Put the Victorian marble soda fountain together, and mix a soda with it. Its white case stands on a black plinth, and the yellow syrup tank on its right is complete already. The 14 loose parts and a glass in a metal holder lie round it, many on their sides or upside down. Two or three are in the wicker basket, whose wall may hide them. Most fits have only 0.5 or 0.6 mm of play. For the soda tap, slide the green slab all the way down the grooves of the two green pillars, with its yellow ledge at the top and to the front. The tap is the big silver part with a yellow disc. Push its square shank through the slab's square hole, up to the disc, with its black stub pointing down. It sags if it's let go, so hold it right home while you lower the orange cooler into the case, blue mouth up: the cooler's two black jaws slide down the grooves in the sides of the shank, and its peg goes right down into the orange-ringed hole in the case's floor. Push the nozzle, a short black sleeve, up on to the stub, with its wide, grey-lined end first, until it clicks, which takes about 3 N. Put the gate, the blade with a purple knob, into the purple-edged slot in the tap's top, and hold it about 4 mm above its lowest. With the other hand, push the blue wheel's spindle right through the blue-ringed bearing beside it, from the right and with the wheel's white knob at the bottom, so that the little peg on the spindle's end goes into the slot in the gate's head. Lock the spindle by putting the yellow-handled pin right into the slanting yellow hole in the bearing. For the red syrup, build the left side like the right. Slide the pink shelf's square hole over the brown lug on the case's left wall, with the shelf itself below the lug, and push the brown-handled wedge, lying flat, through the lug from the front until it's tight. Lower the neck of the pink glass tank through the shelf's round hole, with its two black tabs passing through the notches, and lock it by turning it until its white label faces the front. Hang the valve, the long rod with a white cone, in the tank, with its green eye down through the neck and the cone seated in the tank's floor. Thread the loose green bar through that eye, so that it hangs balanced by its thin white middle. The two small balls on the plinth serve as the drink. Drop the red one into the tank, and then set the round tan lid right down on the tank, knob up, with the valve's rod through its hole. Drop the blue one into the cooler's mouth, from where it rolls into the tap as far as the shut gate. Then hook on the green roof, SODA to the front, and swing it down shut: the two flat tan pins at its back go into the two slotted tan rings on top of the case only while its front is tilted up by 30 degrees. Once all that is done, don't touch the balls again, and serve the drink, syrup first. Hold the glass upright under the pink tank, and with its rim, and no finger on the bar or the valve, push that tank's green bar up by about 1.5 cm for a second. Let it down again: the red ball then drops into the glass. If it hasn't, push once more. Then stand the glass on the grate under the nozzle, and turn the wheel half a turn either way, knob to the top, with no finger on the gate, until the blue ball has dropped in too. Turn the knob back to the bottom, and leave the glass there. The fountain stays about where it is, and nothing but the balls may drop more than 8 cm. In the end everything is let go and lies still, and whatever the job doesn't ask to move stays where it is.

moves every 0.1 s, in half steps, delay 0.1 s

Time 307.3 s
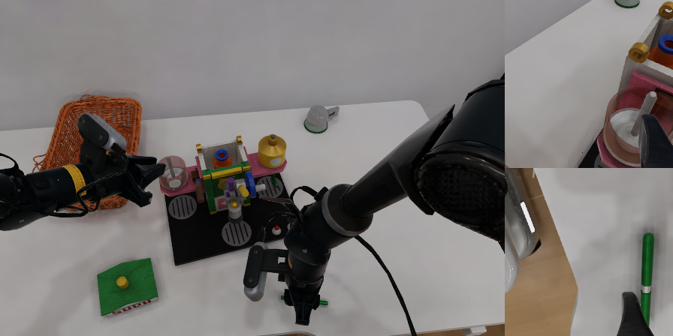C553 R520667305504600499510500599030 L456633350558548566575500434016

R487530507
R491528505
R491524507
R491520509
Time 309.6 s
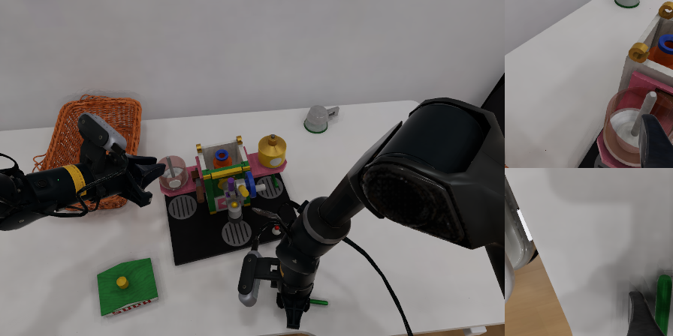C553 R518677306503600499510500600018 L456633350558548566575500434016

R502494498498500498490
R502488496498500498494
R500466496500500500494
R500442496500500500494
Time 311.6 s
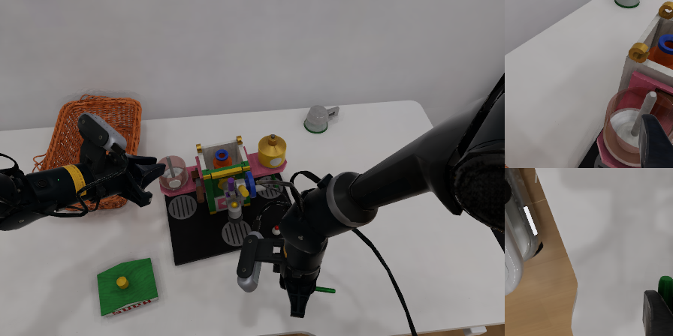C553 R518660306503600499511500599007 L456633350558548566575500434016

R497498506500508502494
R495494512502518504494 L500500500
R487484525503542512494
R478476536504562519494
R475468548504578524494 L513496489494498497500
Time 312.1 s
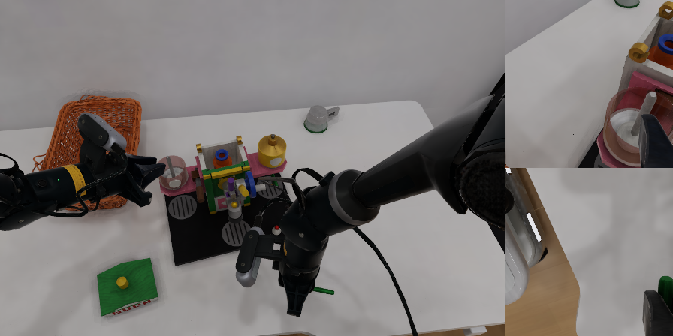C553 R517659306501600499521501598007 L456633350558548566575500434016

R472464553505584527494 L526494481490496495500
R472460561505586529494 L557494458475492487500
R473458566505586531494 L585500436464490480500
R475454568505586533494 L608508423454488477500
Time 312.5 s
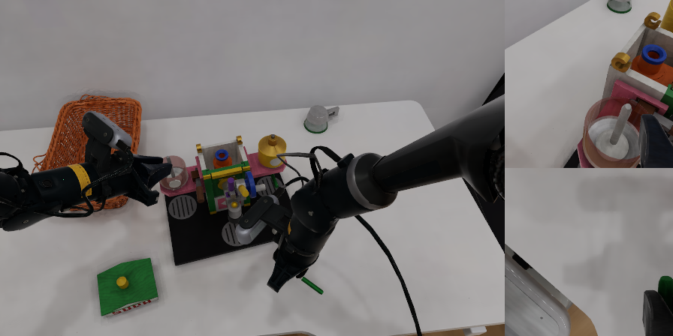C553 R515654312490599502561505579007 L462630346559548564576493436016

R477452572505586533494 L617512420450488477500
R480450572503586532494 L619518420450488479500
R484448575502586534494 L617520418450490481500
R488444577502586536494 L608520413451490485504
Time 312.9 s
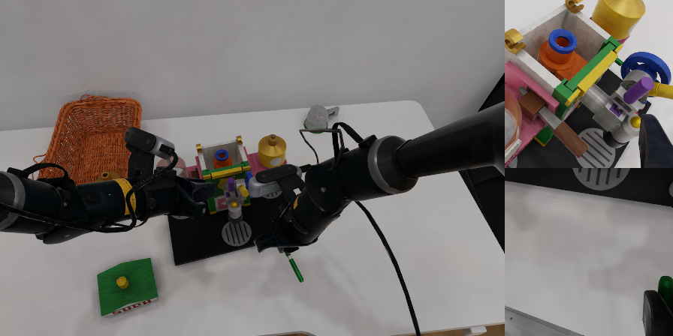C553 R512647320478597510588515544007 L483630334564555554576467444016

R492442578502584538494 L600518412453490487500
R496442578500582538494 L572512429465490490500
R500442576500580538494 L548510447475490493500
R502452562501562530494 L521506472486494499500
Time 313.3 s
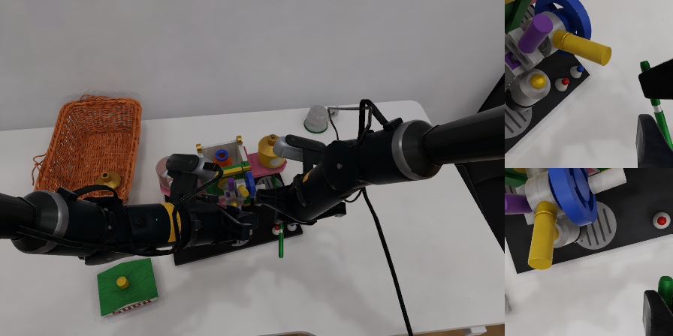C553 R511640329469593521595532501007 L498632321566561544575450456019

R501460552502548524494 L506508484492496501500
R498472538505528515494 L497508492494498503500
R497482530505516509494 L497508494
R497486526508508505494 L497508494
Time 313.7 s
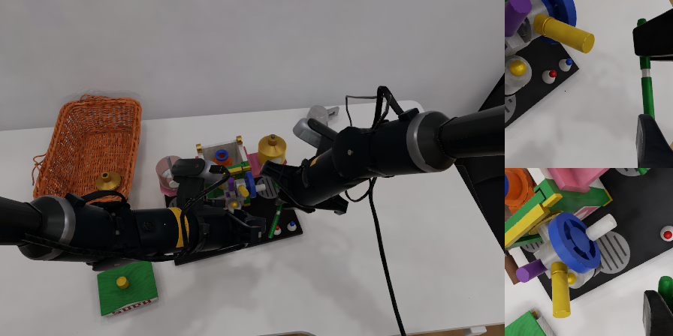C553 R512636333465590527589541478007 L500632319566561543575447460019

R498486524508504503494 L499508494
R498486524508504503494 L499506494
R498488524508504503494 L500504496
R498490518506504503494
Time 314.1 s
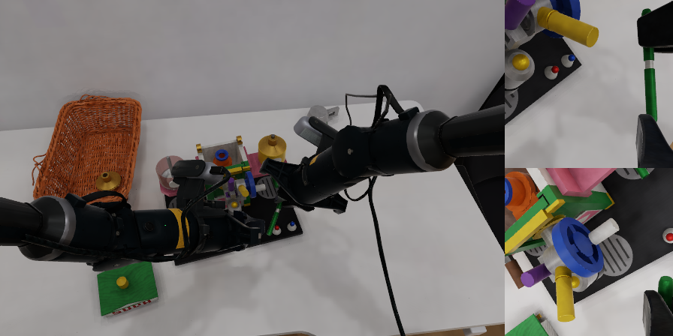C553 R511635334465589528588542477007 L500633319566563542575447461019

R499494512
R499498506
R502498502
hold
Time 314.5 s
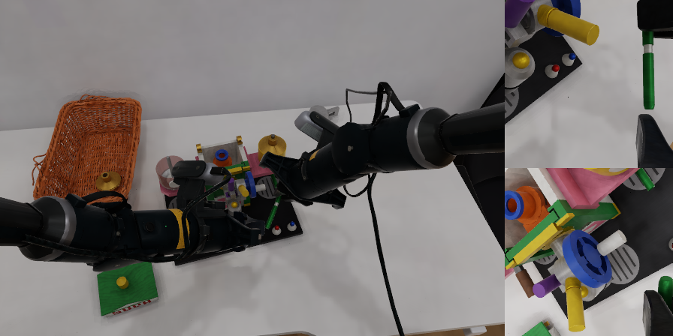C553 R511634336464588530587543476007 L500633318565563542576448461019

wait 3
L504502500
L508506503
L515512508502500498500
L521518514
L522518516
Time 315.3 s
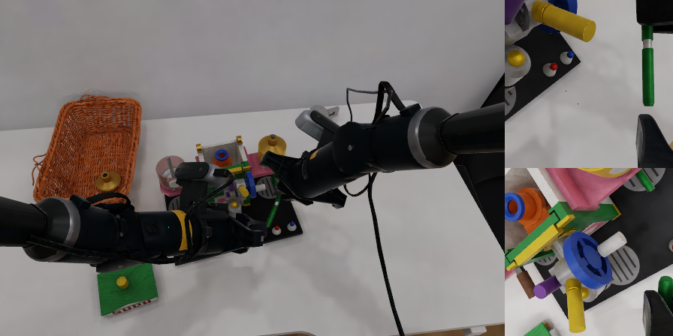C553 R511634336464588531587543476007 L501634318565563542576448460019

L518508516
L517504514
L517506514
L519508514
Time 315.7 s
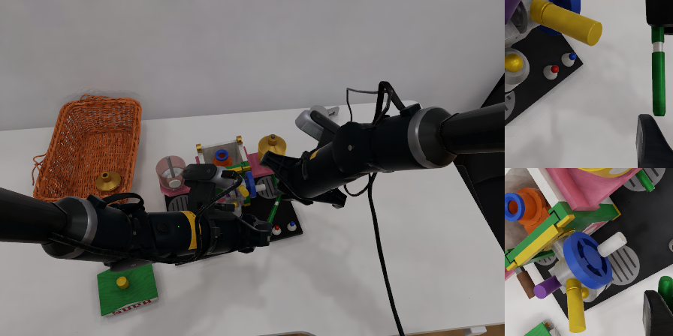C553 R511634336464588531587543476007 L503637320565564542576448461019

L519508514
L515504512
L513502509
L513500509
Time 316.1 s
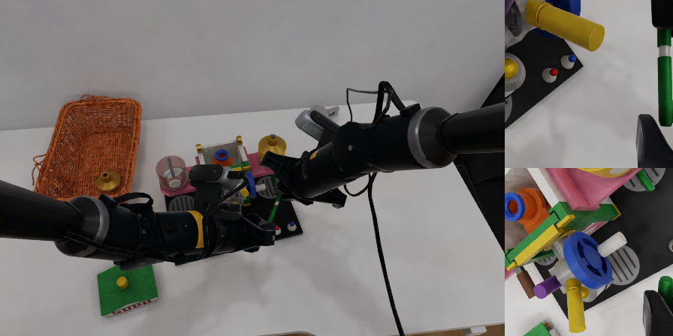C553 R511634336464588531587543477007 L505638320565564542576448461019

L511500509
L509498509
L507498507
L507498507
